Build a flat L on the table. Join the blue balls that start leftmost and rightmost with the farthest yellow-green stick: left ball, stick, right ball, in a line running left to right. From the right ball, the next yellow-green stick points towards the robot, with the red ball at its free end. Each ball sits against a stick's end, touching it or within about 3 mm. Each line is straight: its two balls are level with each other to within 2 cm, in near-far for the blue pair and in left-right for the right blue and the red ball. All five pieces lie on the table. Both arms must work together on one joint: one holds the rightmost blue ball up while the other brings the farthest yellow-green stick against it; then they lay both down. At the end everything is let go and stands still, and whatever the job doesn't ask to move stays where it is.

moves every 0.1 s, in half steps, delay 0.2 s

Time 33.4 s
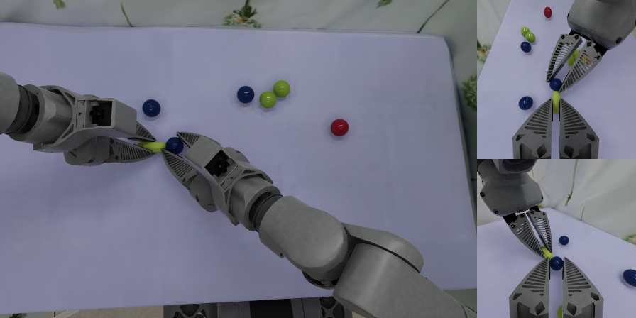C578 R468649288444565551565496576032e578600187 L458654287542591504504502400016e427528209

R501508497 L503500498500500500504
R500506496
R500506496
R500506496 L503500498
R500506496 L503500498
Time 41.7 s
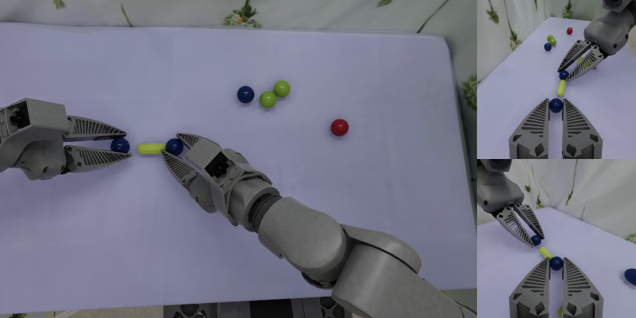C578 R467649287444565551565496576032e578600186 L447653286560579515529496404034e418537202

L506510499
L504508500
L503504501
hold
hold
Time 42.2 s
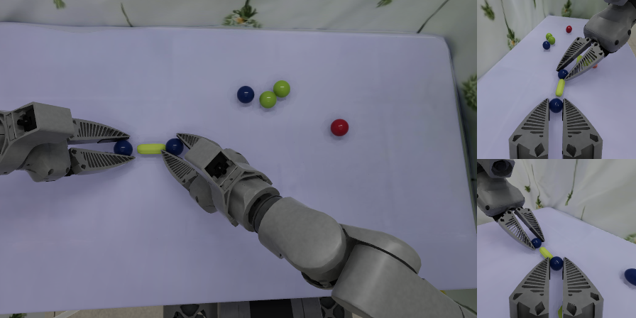C578 R467649287444565551565496576032e578600186 L448654286560579514529496404034e419538203

hold
L504498500
L511498498
L509498499
L503500501
L504500500
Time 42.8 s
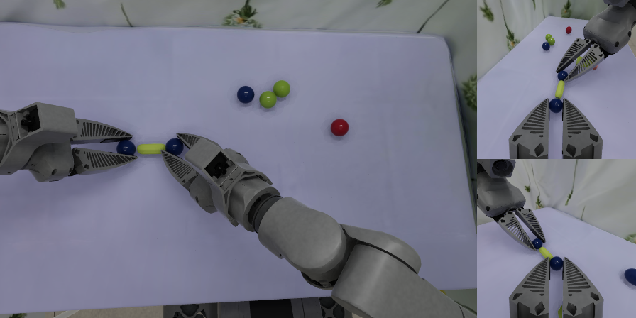C578 R467649287444565551565496576032e578600186 L449654286560579515529496404034e418537202

L507500500
L509500499
L507500500
L509500499
L509500499
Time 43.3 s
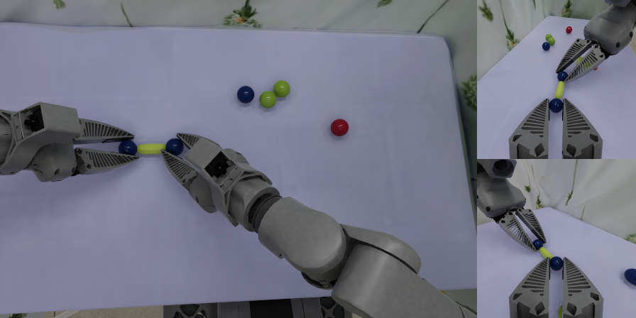C578 R467649287444565551565496576032e578600186 L450654286560579515529496405034e418537202

L508500498
L506500499
L506500499e509502506
L506500499
L506500499
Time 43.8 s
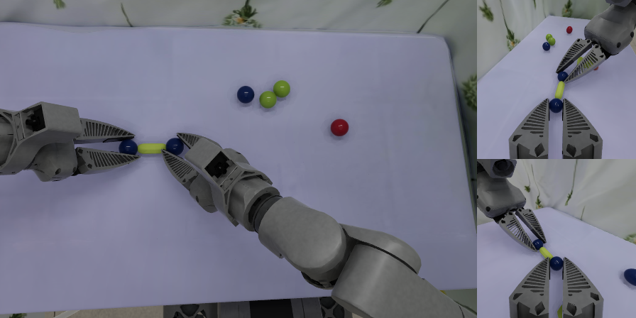C578 R467649287444565552565496576032e578600186 L450654286560579515530496405034e418537202

L506500499
L506500499
L506500499499502498514
L506500499499502498511
R501500497500500500514 L508500498500502500508
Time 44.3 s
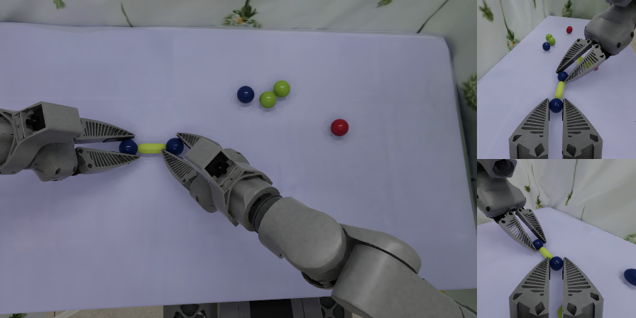C578 R467649287444565552565496576032e578600186 L450654286560579515529496404035e419536203

R501500497500500500512
R499500498500500500508 L496488500
L490478499
R503488498 L491456496
R507478493500504500500 L491440496498498501500
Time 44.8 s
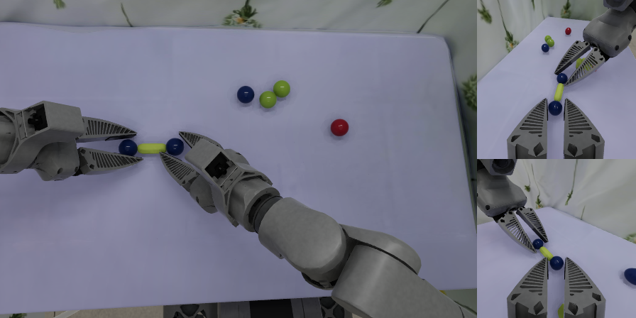C578 R467650287444565551565496576042e578600186 L451652286560579514529496404042e417534202

R521460492501508502500 L502440496498488501500
R530448488501512502500 L513450494497480502500
R552458494501514502500 L524468493495474503500
R563474496501514502500 L532480495496470505500
R551490499500512500500 L526490493497478502500
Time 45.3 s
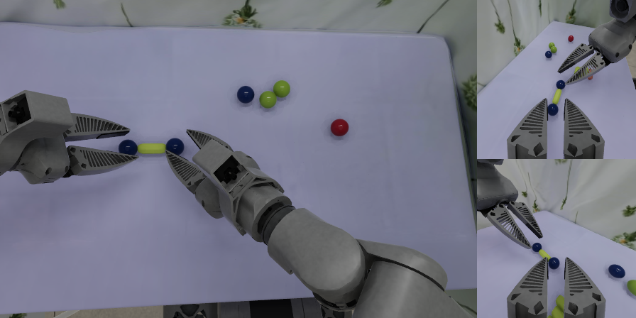C578 R474640286447564556570495571042e580602183 L453642284557580519541493409042e411524195

R549494500501512502500 L525490492497478502500
R561490505501514502500 L528494492495474503500
R560492506501512502500 L530494488495478503500
R560496503501512502500 L530494491498478504500
R570496507501516502500 L533496492495474503500
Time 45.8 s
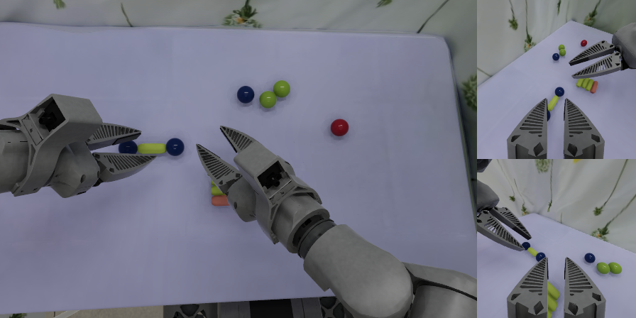C578 R489637287454562563578495562042e585605177 L460640282549583528560492420042e406519188

R559498504501514502500 L529498489495478503500
R558502502501512502500 L529502489496478505500e499506498
R569502505501514502500 L534502491495474503500e499508503
R560500506501514502500 L527516479492478502500
R557502505501514502500 L528514481493478504500
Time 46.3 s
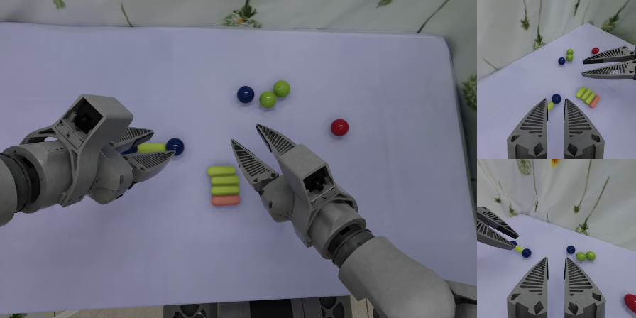C578 R505636290461561569585495552042e590607170 L468639282539584537577491437042e406518188

R565500507502514503500e529504471 L535508488495474503500
R557500505504512502500e529502475 L532508487495480503500
R562502506503514501505 L533506489495480503507
R571502508501516502505 L539504490495476503507
R560502506502512503500 L536504490497480502500
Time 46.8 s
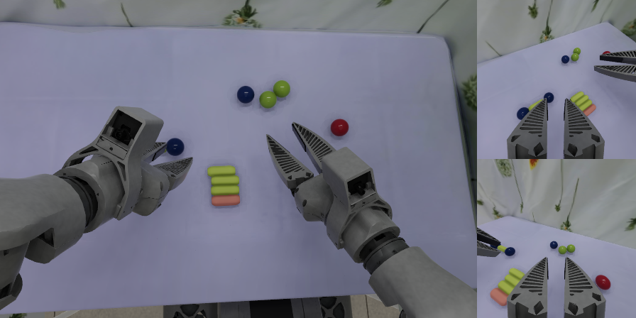C578 R522637292470559575591495541045e596608163 L475641278527588540591491458046e409519192

R557508505502512503505 L534508491498480504511
R567510506503516501505 L537510491496474505511
R560508506503514501500 L537508491497478502506
R554506507503512501500 L535508492497480502511e523514526
R552506508503512501500 L531510493497480502511
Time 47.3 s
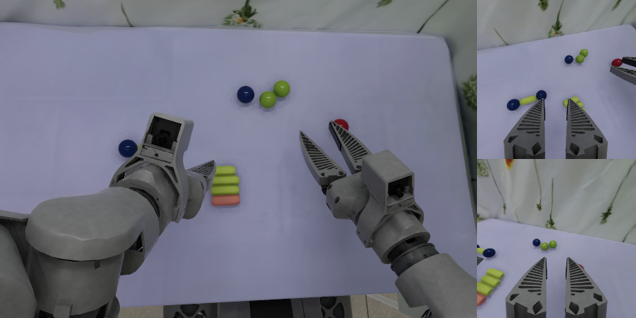C578 R535639293477558578595496531049e599609157 L482643276516590541597493477057e414520198

R548506506503510501500 L530514488496482500506
R541504505501508502500 L525510492497486499500
R531502505501506502500e494504487 L525506494498486501505e535486526
R519502505e494504490 L524508493497486502505e540478527
R510504501500504500500 L524494504501488502500
